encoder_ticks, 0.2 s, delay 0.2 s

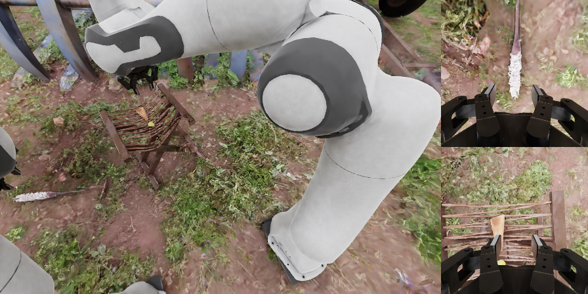R joints 21 16 9 -95 -7 123 -22, 609 42 372, 20 5 -98, 17 -99 -2, 42. L joints -8 27 38 -116 -13 145 97, 552 603 180, 5 20 -98, -96 28 0, 50. Camera -1 -1 802, 51 -22 -83, -40 -92 0
2283,2226,2154,963,1972,3442,1797,42,1956,2356,2477,733,1904,3698,3147,50

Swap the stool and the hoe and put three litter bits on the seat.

2244,2113,2139,821,2015,3441,1758,42,1956,2356,2477,733,1904,3698,3147,50
